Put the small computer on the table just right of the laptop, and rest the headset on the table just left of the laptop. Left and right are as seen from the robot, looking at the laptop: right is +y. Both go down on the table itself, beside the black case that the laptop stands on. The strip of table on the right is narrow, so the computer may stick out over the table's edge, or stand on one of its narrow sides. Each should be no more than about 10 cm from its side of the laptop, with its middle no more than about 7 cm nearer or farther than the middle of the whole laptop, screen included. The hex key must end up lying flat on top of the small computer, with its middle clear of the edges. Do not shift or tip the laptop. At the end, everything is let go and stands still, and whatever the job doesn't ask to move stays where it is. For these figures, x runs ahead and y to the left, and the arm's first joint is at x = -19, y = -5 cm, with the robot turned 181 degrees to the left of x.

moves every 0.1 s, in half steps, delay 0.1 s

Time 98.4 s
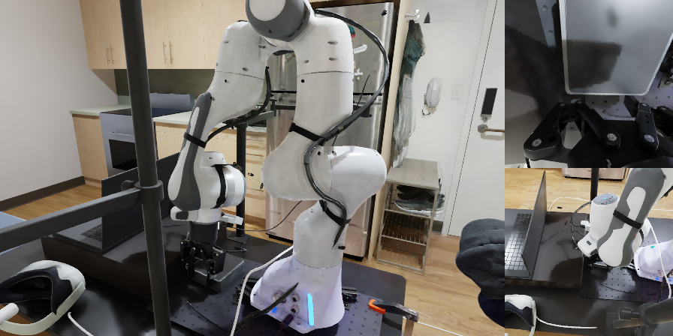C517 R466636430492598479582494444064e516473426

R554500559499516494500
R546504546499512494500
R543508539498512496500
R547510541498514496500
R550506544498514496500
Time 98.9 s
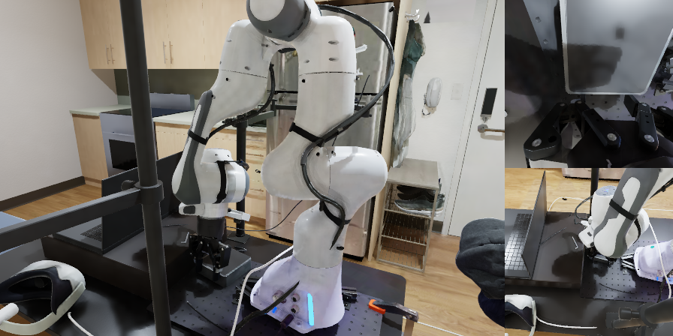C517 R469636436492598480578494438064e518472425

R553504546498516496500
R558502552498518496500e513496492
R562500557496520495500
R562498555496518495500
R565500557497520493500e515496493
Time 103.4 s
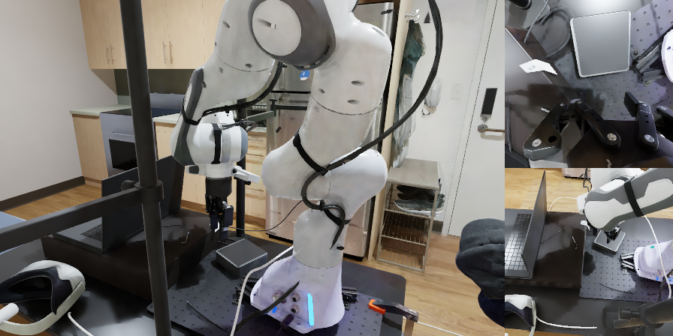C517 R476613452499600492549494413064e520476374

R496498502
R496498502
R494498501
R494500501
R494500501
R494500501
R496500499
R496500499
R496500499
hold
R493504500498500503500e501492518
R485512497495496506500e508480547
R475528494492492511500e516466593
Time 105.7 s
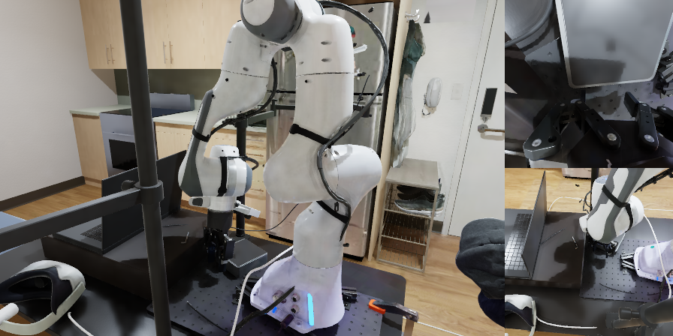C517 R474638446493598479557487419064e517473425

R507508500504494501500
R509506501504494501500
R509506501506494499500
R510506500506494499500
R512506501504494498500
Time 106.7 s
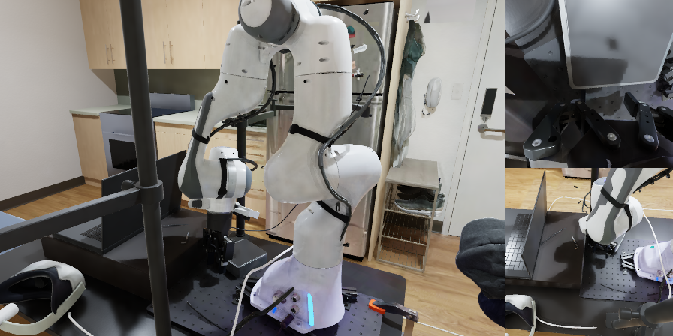C517 R473638447493598480559488420064e516473426

R510506497
R511506498
R511506498
R510506497
R510506497
R510506497
R510506497
R510506497
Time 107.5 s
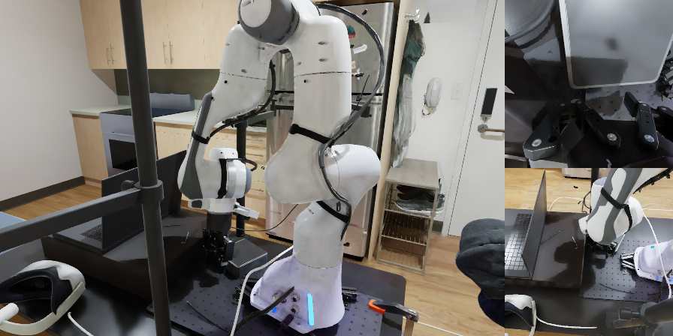C517 R473638446493598480559488420064e516473426

R510506497
R510504497
R508504499
R507502500
R504500501
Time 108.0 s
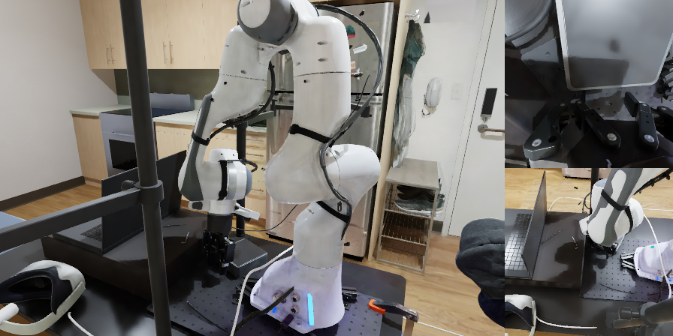C517 R474639446494598481559488420064e515474427

R504500501
hold
R508498503
R513502507
R516504509
R517508510
R519506511
R519504514
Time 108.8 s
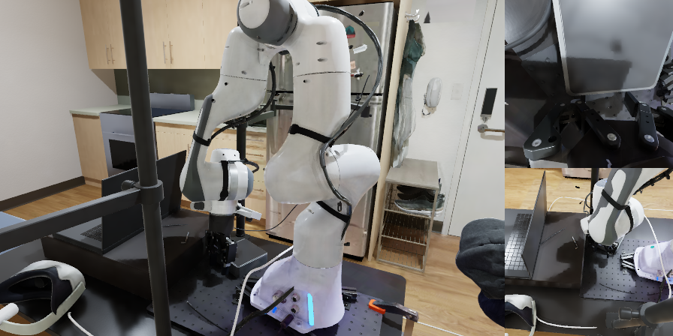C517 R476639447494598481558488420064e515474427

R521502515499498502500
R521500518
R524500518499500502500
R529498521
R534494525497504500500
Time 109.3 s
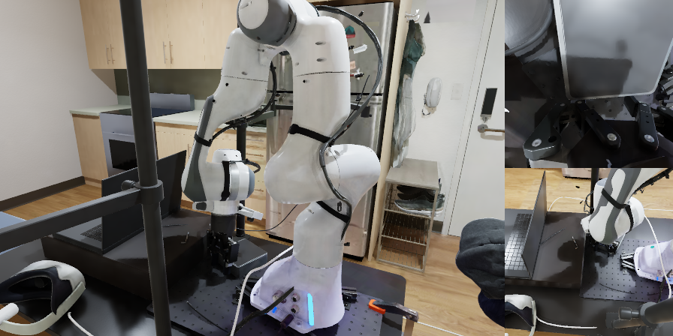C517 R477640448494598481559488420064e515474428

R537498527497506500500
R542496528497508500500
R544500527496508499500
R548502525496508499500
R551502525496508499500
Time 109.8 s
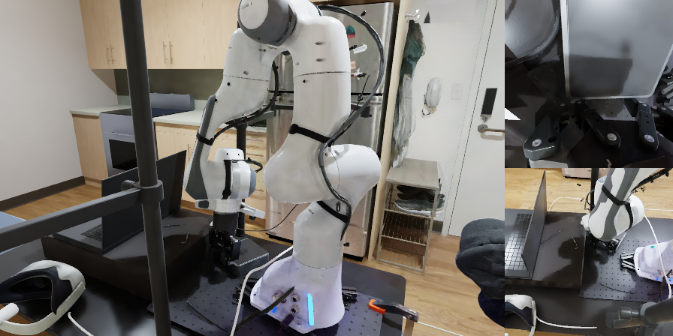C517 R478639450493598481559489420064e516474428

R556500526497508498500e517496500
R563498529496510499500
R564498527496510499500
R562500523496510499500
R558502519496508499500
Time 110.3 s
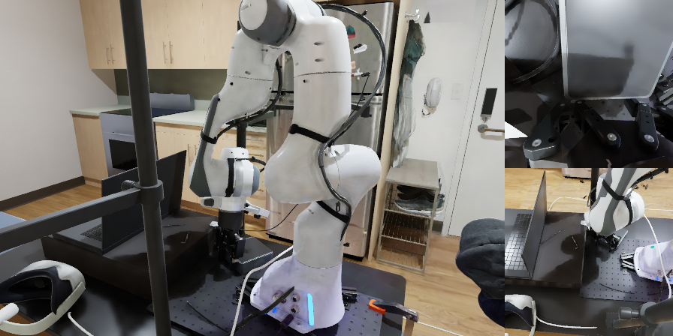C517 R482639453493598481556488418064e517474429

R558504515496508499500
R561506515496508499500
R567504517496508499500e518498506
R569502521497508500500
R574496521496508502500e526494499
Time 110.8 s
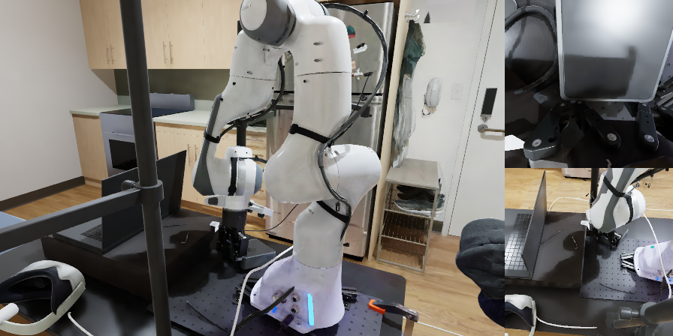C517 R484639455493598480554487417064e518474429

R571496522496508502500
R560492516496506502500
R546490511
R541492508
R543490509
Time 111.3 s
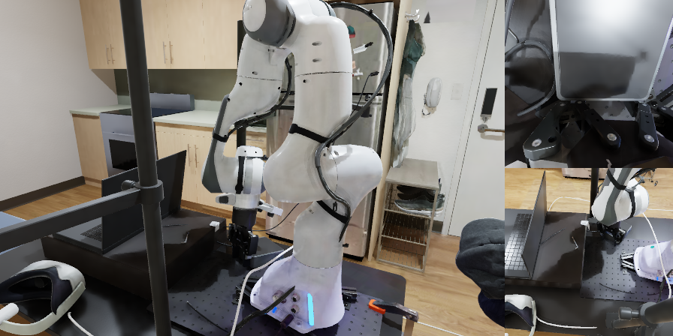C517 R491640458492598480551486415064e520474430

R549488511
R553490512
R555490513
R553494512
R555492510
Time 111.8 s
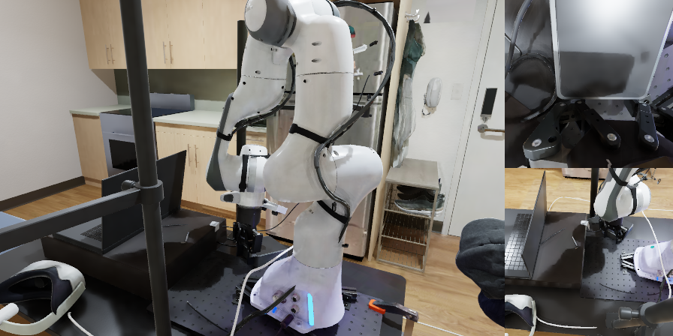C517 R495639460492598480551486415064e522473430

R555494510498498503500
R556496508
R556496511
R556494511
R555496510499496502500
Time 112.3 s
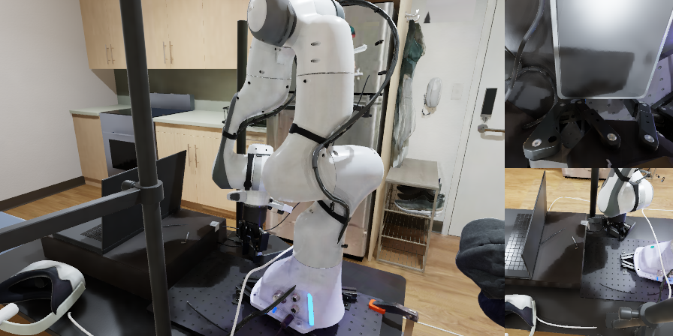C517 R499639462491597479552486415064e523473431

R555492510
R552492510
R556492511499496502500e520494490
R559490513
R563492516499494502500e524494495
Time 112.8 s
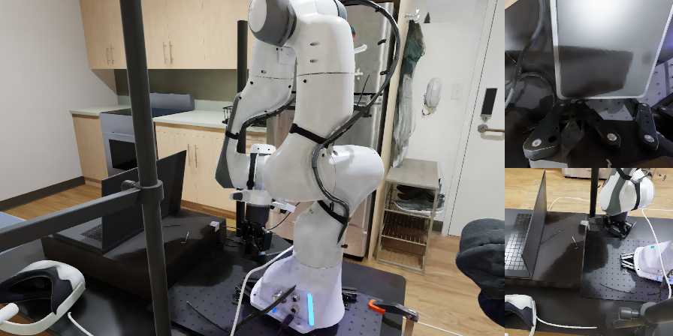C517 R501639462492597478553486416064e524473431

R566496518498494503500
R549496511
R541498508e515496496
R540502507
R533498506
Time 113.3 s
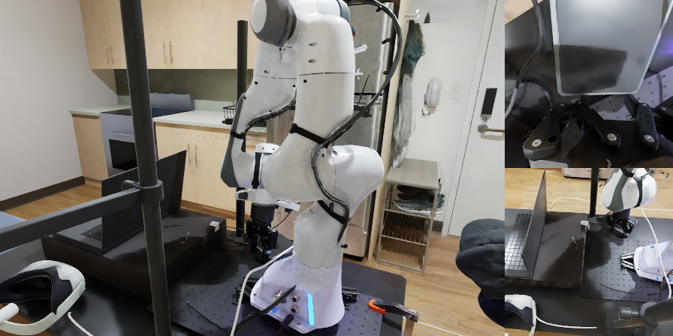C517 R505639464492597478554485417064e525473431

R500500500500500500500
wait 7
R497500508
R495502514500502500500
R499506514
R503508517
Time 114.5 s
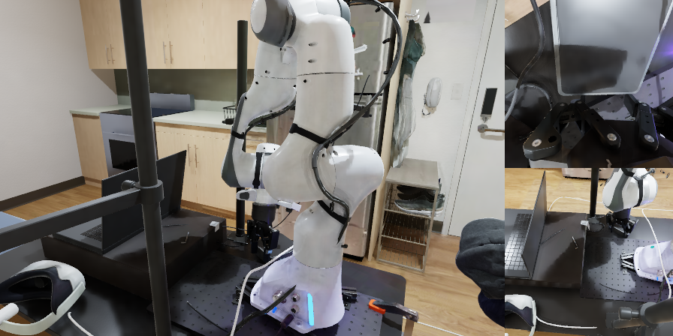C517 R506639464492597478555485418064e525473431

R508512516
R514514518
R521512518499500502500
R528508520
R534506522499496502500
R541506522
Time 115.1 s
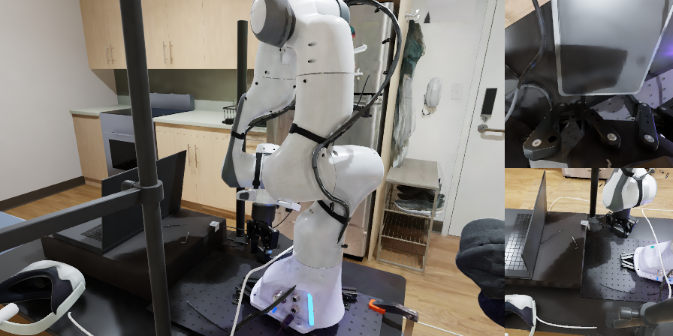C517 R506640464493597477555485418064e525473432

R548504522499492502500
R551508522499492502500
R554510522499492502500
R553510519498492503500
R551508518498492503500e516506519
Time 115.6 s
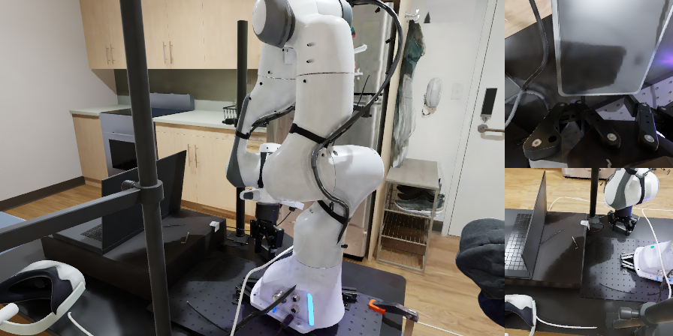C517 R509640465494597477558485420064e527473432

R558504519498490503500
R558504519498488503500
R556506518498488503500
R550510516499488504500
R548506515499488504500
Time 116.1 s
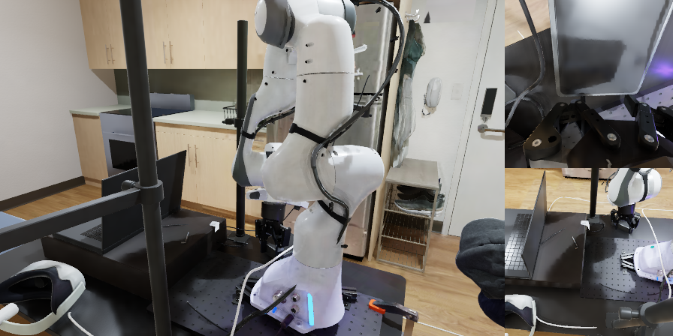C517 R514640466495597476563484424064e528473433

R557508517499484504500e518506520
R561508517499484504500
R557504517499486504500e521504515
R561506517498484506500
R555510516499488504500
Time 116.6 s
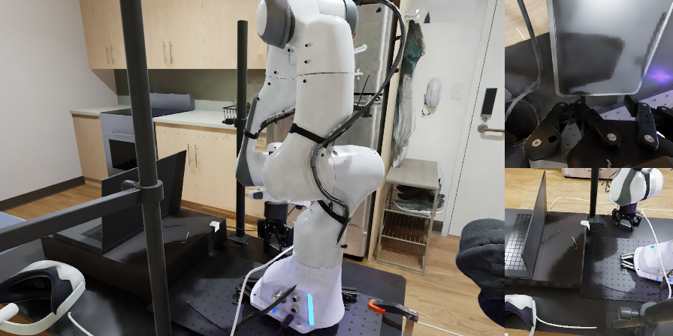C517 R519640467496597475568484429064e529473433

R544512515499492504500
R547512514499490504500e514508525
R551512515499488504500
R547510517500490503500
R544506517500490503500e514506518
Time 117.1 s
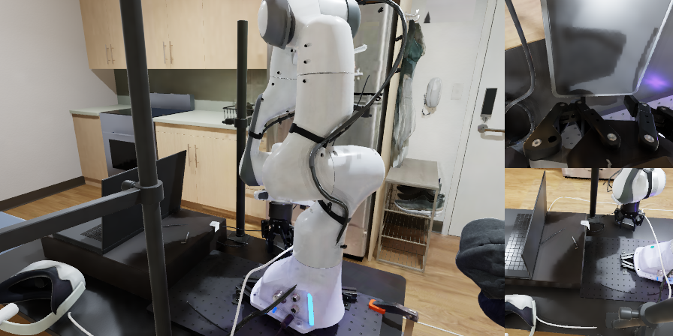C517 R521640467496597475571485431064e530473434

R544504517500492503500
R537506517
R530504517
R528504516
R528504516
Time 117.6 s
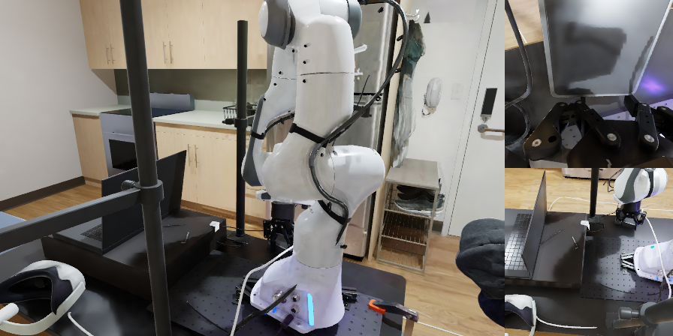C517 R523640467497597474573485434064e531473432

R528502516
R527500517
R500500500500500500500
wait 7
R497462498
R494422498
R509416521500500500523
R524420542502500501523
R537438554500500503520
R532460541499500502510
